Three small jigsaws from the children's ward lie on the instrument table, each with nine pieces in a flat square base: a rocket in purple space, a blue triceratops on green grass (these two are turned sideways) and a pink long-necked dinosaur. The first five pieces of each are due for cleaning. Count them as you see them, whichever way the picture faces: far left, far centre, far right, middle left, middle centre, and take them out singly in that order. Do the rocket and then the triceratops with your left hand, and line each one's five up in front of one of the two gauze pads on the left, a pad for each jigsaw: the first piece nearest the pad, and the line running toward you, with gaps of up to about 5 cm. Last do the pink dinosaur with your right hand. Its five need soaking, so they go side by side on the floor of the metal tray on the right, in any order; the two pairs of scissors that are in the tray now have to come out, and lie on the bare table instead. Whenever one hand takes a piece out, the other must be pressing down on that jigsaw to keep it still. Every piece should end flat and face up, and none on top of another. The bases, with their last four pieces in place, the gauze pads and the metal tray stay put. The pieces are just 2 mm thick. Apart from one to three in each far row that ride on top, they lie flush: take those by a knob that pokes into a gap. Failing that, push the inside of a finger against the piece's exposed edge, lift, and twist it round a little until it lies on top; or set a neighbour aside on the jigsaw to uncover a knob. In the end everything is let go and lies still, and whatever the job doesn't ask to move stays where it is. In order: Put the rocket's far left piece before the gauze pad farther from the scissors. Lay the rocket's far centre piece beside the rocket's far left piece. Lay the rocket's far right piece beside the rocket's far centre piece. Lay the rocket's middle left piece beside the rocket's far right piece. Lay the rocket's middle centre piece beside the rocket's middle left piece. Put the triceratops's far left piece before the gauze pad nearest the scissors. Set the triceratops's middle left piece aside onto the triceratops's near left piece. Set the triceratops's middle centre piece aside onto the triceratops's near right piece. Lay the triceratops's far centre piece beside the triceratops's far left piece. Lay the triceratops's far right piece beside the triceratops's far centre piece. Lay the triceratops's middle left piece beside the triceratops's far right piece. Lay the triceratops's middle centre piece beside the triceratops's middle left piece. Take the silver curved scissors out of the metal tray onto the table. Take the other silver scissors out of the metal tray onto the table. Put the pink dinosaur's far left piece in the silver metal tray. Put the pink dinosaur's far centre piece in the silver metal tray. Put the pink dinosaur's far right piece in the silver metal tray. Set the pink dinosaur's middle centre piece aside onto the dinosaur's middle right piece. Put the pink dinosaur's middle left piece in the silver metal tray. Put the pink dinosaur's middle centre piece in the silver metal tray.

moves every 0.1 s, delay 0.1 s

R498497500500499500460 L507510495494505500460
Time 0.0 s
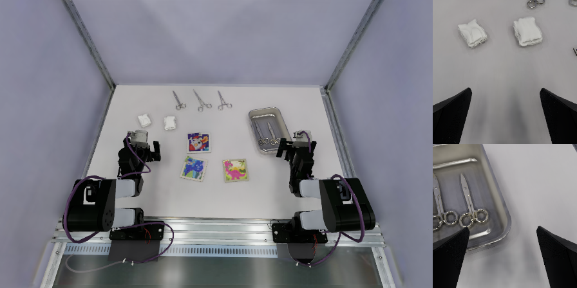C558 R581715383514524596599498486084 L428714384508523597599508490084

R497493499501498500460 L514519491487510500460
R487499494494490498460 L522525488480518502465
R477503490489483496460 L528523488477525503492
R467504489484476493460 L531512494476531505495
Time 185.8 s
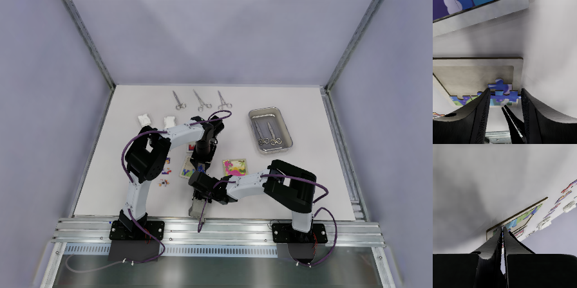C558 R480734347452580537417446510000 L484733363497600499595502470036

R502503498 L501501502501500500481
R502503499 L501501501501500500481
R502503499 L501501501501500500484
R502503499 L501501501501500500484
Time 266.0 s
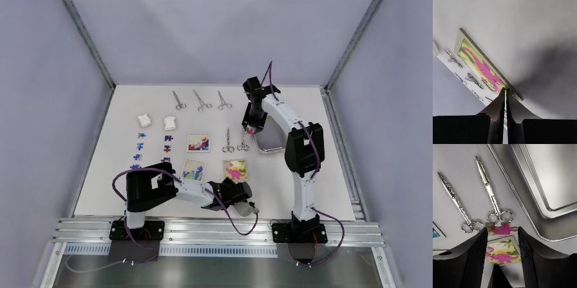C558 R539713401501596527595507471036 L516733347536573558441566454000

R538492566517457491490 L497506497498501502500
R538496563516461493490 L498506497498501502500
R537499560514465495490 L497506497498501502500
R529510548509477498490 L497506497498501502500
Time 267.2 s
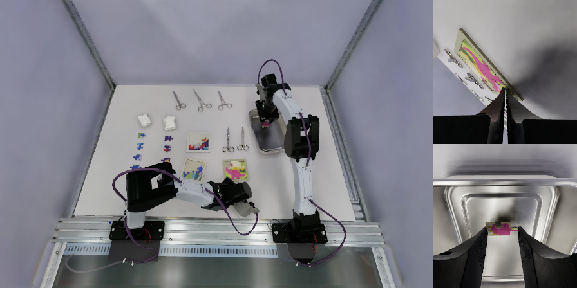C558 R559731421498596527598497518036 L516733347536573558441566454000

R499500515505500504490 L497506497498501502500
R499497514505500504490 L497506497498501502500
R499497514505500504490 L497506497498501502500
R499497514505500504490 L497506497498501502500
R500497514505500504490 L497506497498501502500
R499497514505500504490 L497506497498501502500
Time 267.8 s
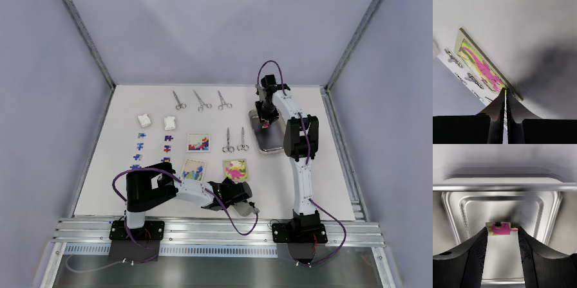C558 R559732421498596527598497518036 L516733347536573558441566454000

R500497513505501503490 L497506497498501502500
R501497511505501502490 L497506497498501502500
R501497507504501501490 L497506497498501502500
R501497504 L497506497498501502500
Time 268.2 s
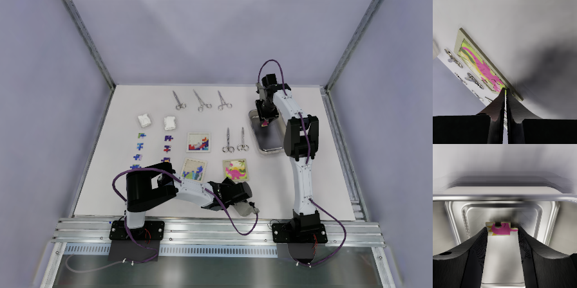C558 R559732424496595530598499517036 L516733347536573558441566454000

R501498501 L497506497498501502500
R501499498 L497506497498501502500
R501499497 L497506497498501502500
R501499497 L497506497497501502500
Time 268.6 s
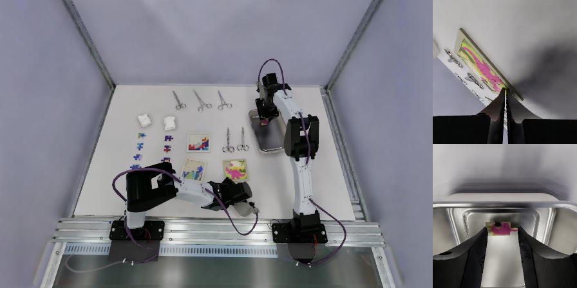C558 R559732425495595532598499517036 L516733347536573558441566454000

R501499497 L497506497498501502500
R501499497 L497506497498501502500
R501499497 L498506497498501502500
R501499497 L497506497497501502500
R501499497 L497506497497501502500
R501499497 L497506497498501502500
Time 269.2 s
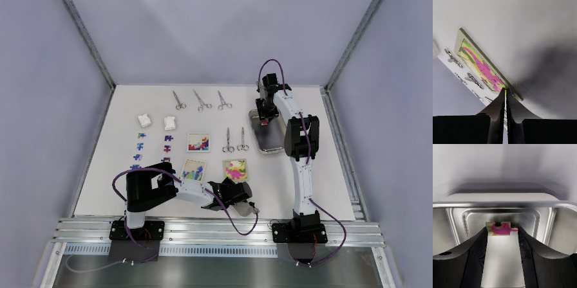C558 R559732425495594532599499517036 L516733347536573558441566454000

R501499497 L498506497498501502500
R501499497 L498506497498501502500
R501499497 L497506497498501502500
R500499498 L497506497498501502500
R500499498 L497506497498501502500
R500499498 L497506497497501502500
R500499500500500500514 L497506497497501502500
R499498503501500501510 L497506497498501502500
R499492504503500501508 L498506497498501502500
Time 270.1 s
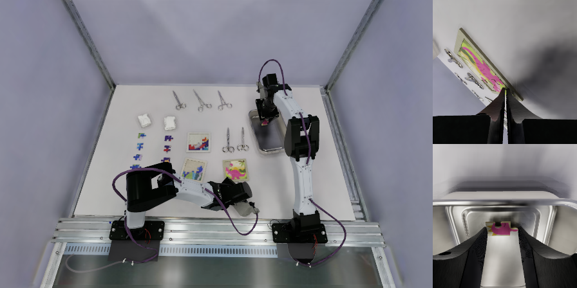C558 R559732424496595531599499517047 L516733347536573558441566454000

R499485507505500501500 L498506497498501502500
R499479508507500501500 L497506497497501502500
R499471511509500501500 L497506497498501502500
R499466512510500502500 L497506497498501502500
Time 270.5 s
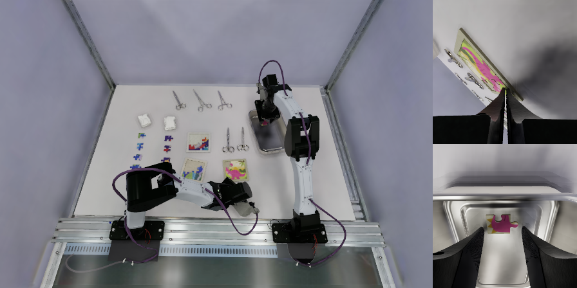C558 R559731423496595530599499517046 L516733347536573558441566454000

R498463514511500502500 L498506497497501502500
R498459514512500502500 L497506497497501502500
R498454514513500502500 L497506497497501502500
R494445511515495502500 L498506497498501502500
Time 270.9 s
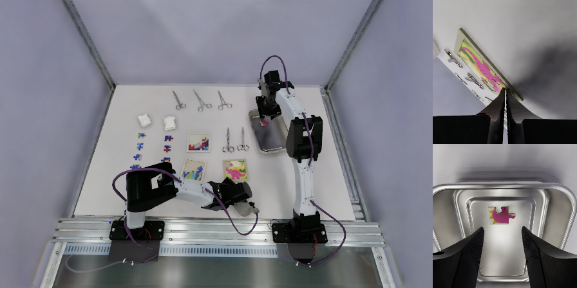C558 R559725424495594535599499517046 L516733347536573558441566454000

R491436509518489501500 L498506496498501502500
R477444492515474498468 L498506496497501502500
R464456478512461495468 L497506497497501502500
R453472466508454493477 L497506497497501502500
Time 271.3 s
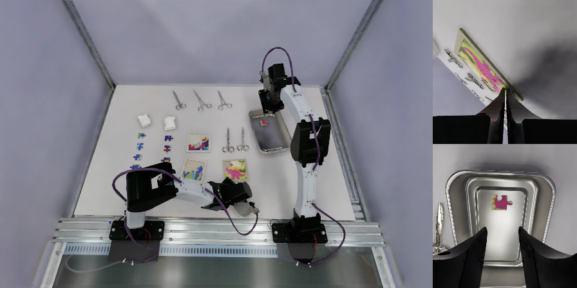C558 R559711421492590542597497525027 L516733347536573558441566454000

R442483462506452492500 L497506497497501502500
R439489460505452492500 L498506496498501502500
R443490459505454492500 L498506496497501502500
R446490458505455492500 L498506496497501502500
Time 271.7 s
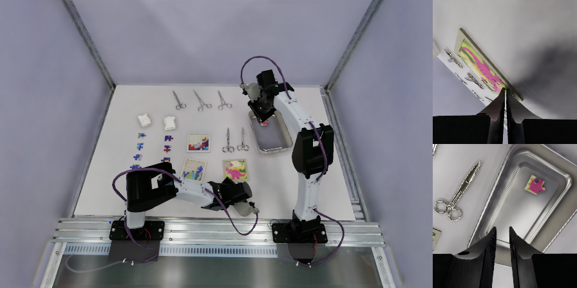C558 R545708405483592535578491562014 L516733347536573558441566454000

R448491456505456492500 L497506497497501502500
R447495455504457491500 L497506497498501502500
R447500453503457491500 L498506497498501502500
R448509453501459490500 L498506497497501502500
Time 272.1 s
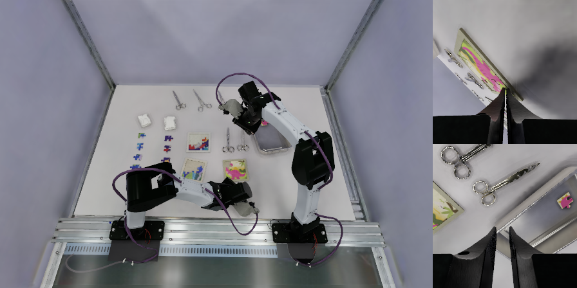C558 R531707389478594527546486588014 L516733347536573558441566454000

R451516453500460489500 L497506497497501502500
R457526459497466489500 L497506497497501502500
R462534464496471489500 L498506496497501502500
R473542475494481490500 L498506496497501502500
